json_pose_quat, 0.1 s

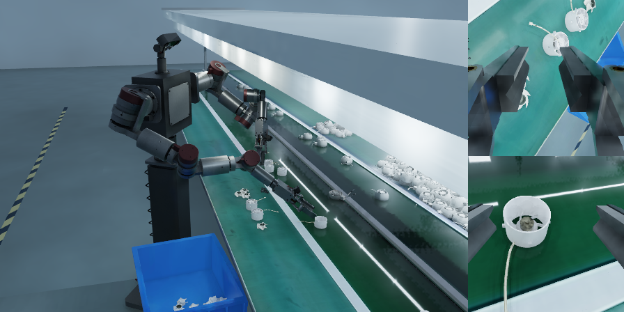R 725 -189 62, 82 11 -56, 22 -97 13, 75. L 426 36 172, 17 -63 -76, -12 -78 62, 25. Camera 934 -1742 871, -32 88 -34, 94 34 0
{"right": {"position": [0.725, -0.189, 0.062], "rotation": [0.005, 0.873, 0.130, 0.469], "gripper": 0.075}, "left": {"position": [0.426, 0.036, 0.172], "rotation": [0.331, 0.938, -0.030, 0.099], "gripper": 0.025}}

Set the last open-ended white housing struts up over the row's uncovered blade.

{"right": {"position": [0.728, -0.180, 0.057], "rotation": [-0.036, 0.859, 0.120, 0.497], "gripper": 0.076}, "left": {"rotation": [0.332, 0.938, -0.030, 0.099], "gripper": 0.026}}
